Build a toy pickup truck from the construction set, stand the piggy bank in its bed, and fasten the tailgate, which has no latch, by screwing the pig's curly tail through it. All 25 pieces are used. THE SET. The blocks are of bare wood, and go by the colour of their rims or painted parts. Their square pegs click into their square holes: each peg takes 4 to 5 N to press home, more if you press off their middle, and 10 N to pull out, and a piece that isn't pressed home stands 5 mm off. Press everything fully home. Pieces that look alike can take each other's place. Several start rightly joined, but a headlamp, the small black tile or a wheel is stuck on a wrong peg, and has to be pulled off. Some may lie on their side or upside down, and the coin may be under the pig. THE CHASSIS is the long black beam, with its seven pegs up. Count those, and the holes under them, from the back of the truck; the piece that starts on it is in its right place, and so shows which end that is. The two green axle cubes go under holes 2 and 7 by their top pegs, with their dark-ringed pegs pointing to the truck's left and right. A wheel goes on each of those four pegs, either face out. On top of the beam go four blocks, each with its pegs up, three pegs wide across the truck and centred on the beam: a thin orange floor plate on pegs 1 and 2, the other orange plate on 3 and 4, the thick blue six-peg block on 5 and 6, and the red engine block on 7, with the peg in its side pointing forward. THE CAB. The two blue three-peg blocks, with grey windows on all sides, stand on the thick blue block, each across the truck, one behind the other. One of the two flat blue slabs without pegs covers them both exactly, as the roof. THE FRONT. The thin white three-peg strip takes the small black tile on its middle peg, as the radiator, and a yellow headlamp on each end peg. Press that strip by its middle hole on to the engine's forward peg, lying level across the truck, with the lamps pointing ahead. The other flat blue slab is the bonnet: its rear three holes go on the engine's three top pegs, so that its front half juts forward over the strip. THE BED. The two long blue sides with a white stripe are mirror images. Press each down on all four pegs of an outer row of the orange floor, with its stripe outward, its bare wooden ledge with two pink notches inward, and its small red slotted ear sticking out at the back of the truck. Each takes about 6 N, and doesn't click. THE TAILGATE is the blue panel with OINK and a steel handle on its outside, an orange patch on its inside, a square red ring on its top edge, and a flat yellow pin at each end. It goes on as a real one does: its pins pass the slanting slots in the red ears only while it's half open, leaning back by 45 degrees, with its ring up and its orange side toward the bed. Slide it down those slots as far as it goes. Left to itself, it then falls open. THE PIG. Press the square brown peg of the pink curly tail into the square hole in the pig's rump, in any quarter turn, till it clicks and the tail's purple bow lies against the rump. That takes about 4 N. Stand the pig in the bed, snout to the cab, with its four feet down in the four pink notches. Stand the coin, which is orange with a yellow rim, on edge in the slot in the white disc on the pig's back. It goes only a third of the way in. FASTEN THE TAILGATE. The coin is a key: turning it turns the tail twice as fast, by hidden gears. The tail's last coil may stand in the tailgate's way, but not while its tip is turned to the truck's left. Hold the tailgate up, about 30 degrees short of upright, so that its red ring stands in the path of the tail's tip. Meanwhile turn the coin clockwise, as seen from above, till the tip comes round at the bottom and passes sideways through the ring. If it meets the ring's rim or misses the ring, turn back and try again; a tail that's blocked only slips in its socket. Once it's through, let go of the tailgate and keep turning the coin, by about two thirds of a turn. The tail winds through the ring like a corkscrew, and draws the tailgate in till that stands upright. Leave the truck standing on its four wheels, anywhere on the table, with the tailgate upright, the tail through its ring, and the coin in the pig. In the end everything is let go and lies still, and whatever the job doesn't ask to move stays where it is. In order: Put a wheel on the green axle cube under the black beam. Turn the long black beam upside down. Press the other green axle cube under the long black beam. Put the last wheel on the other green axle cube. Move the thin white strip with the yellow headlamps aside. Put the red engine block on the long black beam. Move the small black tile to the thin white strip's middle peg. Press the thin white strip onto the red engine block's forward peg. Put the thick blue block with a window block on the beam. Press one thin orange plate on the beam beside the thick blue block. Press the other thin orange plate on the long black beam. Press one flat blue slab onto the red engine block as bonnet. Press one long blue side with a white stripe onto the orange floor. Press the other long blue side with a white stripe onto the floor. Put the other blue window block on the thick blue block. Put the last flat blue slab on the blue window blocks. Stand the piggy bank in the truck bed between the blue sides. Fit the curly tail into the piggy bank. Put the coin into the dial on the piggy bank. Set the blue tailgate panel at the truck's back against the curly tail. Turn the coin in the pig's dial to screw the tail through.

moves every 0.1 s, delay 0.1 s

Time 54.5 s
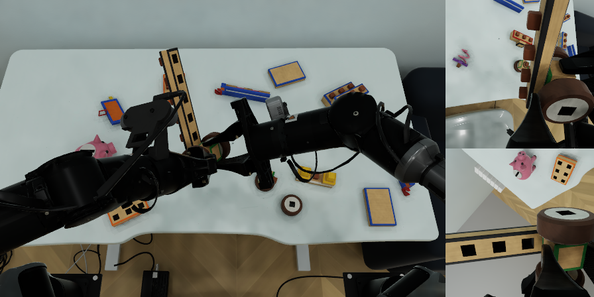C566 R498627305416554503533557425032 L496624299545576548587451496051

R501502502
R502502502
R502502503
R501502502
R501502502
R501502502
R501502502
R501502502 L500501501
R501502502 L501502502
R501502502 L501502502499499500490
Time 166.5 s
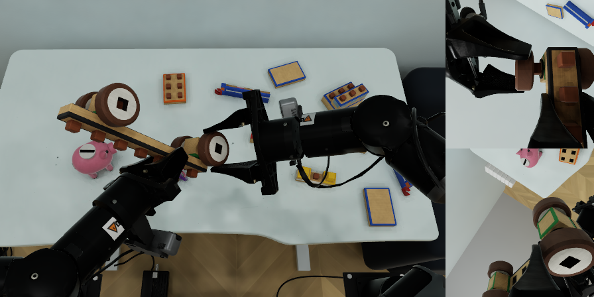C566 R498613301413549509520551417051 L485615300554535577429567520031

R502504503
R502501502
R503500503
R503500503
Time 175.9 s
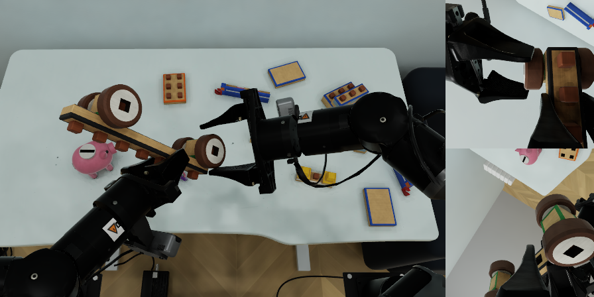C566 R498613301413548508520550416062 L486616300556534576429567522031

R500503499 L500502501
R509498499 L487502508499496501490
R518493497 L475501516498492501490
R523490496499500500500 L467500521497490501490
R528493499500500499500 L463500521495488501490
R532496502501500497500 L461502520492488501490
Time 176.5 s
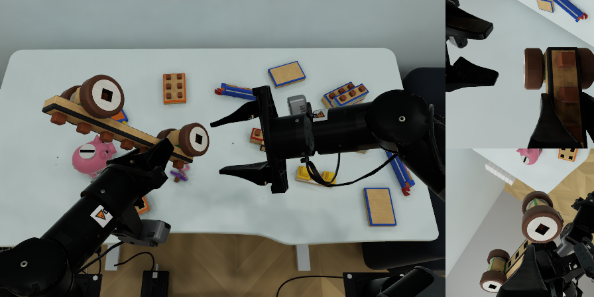C566 R504609301412547508520551416062 L476616306546538580426566512031

R529499503502500496500 L467502516492489500490
R529510508507499492500 L474503511489490498490
R529520514511500489500 L479504508487491496490
R523520514510500490500 L487503505488494496490
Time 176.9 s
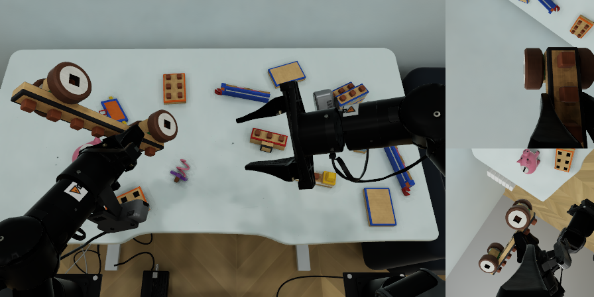C566 R513610304416553512522554419062 L465619310534548581424565493031

R524524515511499488500 L494505503487495495490
R526527516512499487500 L501506502485496493490
R522524514510499489500 L504504502488497493490
R524525515511499488500 L510506501487497492490
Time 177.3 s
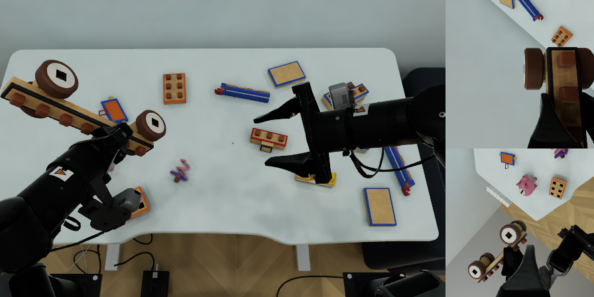C566 R520618307423561517531559426062 L462622311531559575428566478031

R527527517512499486500 L514508501485497491490
R523522515510499488500 L513506501488498492490
R526524515510498487500 L517506502487498491490
R529526515511497486500 L520509503486497490490
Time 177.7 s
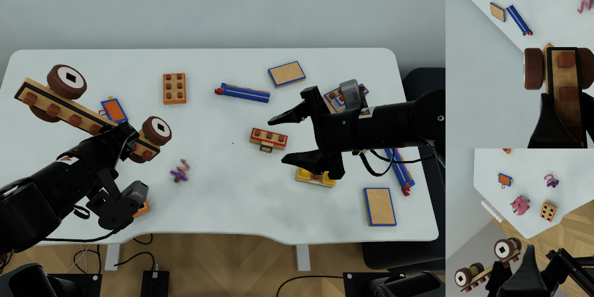C566 R527625311430568522540563433062 L465627311531569566432564465031

R524523513509498488500 L518504503489497491490
R526524512509497486500 L521506503488497489490
R530526513509497485500 L523508504486496488490
R524522511507497488500 L520505504490497490490
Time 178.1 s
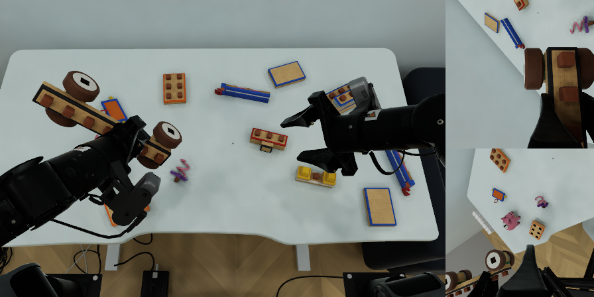C566 R535632314440575527551563441062 L469632311533576556439563451031

R527523510508496486500 L523506504488496489490
R530526510508495484500 L525508505486494488490
R536529510509493481500 L530512506483492486490
R539530509509492480500 L532514505483491485490
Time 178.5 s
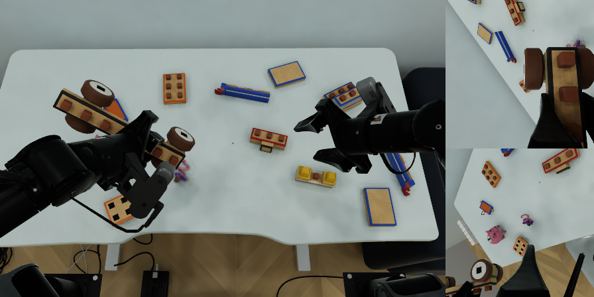C566 R542638315448580530562560449062 L474636311536581546446559439031

R539529507509491480500 L533516506483490486490
R539528506508490480500 L533516507482490486490
R539526505507489480500 L533517507482489486490
R538525504506489479500 L533518507482488487490
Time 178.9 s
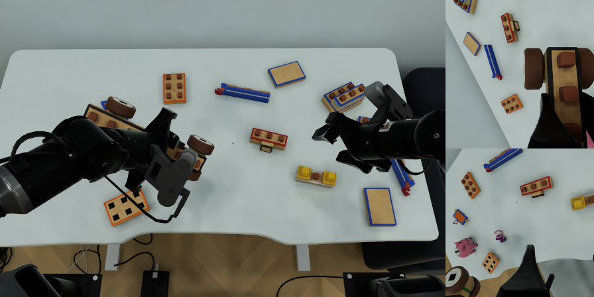C566 R555647317464587534579548463062 L484645312542586530461547421031

R538524502505488479500 L533520507482487488490
R537524501505488480500 L533521507482487488490
R537522500504487480500 L534523506482486488490
R536521500504486481500 L536525505482486489490
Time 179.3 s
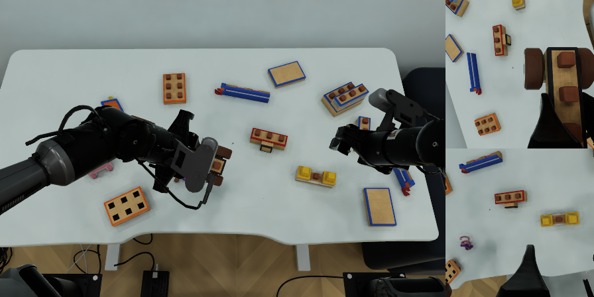C566 R566654316478591535592531476062 L493655312546587517474532409031

R525515500502490486500 L526515505489489492490
R523514499501490487500 L526516505489489493490
R524515498501489486500 L528519505488488493490
R522513499501491488500 L526517504489489493490
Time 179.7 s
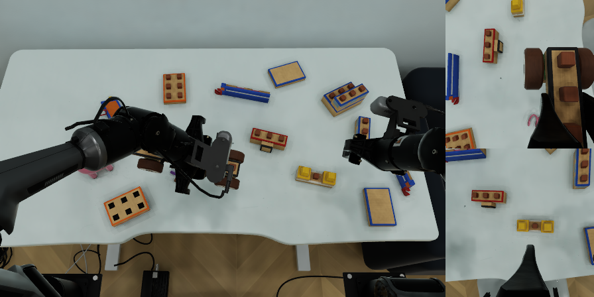C566 R574658315488593535598517488062 L500663312549587509486519403031

R521513498501490488500 L527520502489489494490
R521512498500490488500 L529523502489488494490
R521512498500490488500 L530524502489488495490
R515509499500493492500 L530527502489488495490
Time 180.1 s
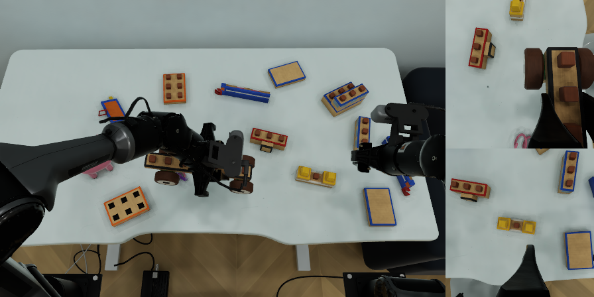C566 R580662314495594535600505499062 L507672312551586503496506400031

R509506500500496496500 L530528502490488495490
R504504501 L531528502491489495490
R503504501 L531529504493490496490
R502504501 L531529505496491496490
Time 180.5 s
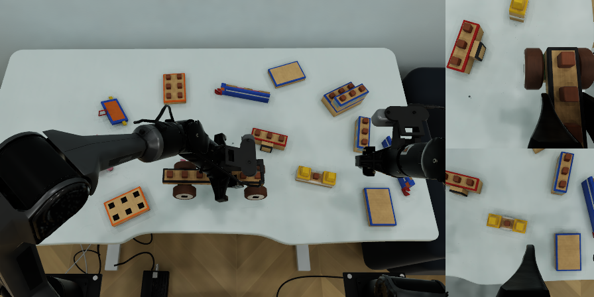C566 R582662314497594535600502502062 L515684311553585500507495400031

R502504501 L529526506497491497490
R502504501 L522517506499493497490
R502503501 L520511509501495497490
R502503501 L519507512503496496490
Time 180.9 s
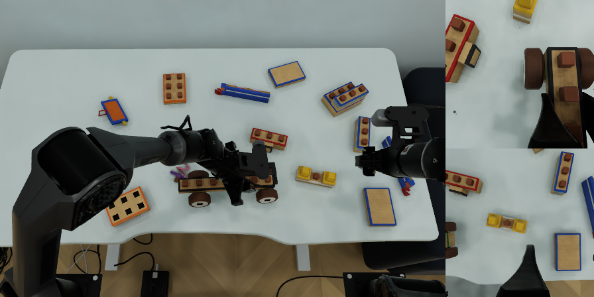C566 R582662314497594535600502502062 L521693312553585501513493401031

R502503500 L518506514504496496490
R501503500 L516504512504496497490
R501503500 L514502510503497497490
R501502500 L513501508503497497490
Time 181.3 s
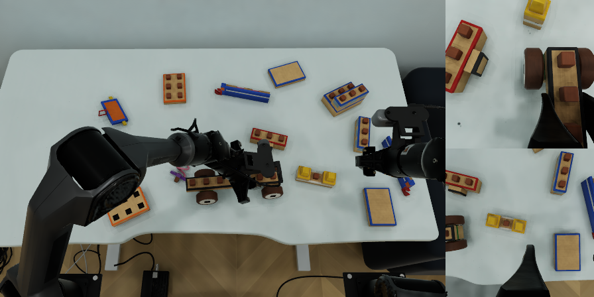C566 R582663314497594535600502502062 L525696315554584505514497401031

R501502501 L512500508502497497490
R501502501 L512500508502497497490
R501502501 L512500508502498497490
R501502501 L511499507502498498490
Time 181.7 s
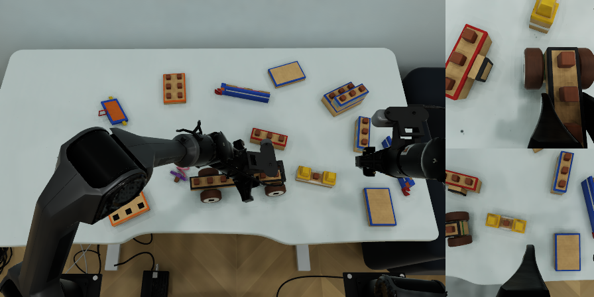C566 R582663314497594535600502502062 L527698318555583508515499401031

R501502501 L509497505501498498490
L507496503501498498490
L505495502
L505495502
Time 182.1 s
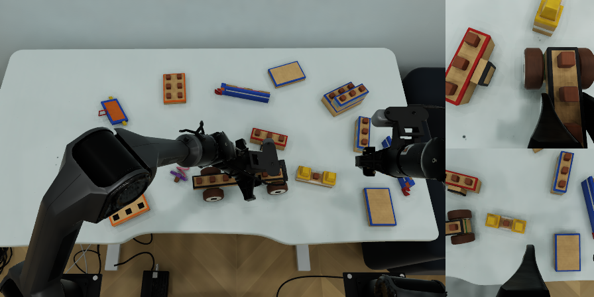C566 R582663314497594535600502502062 L528699318556583509515500401031

L505495501
L505495501
L505495501
L505495501
L505495501
L505495501
L504496501
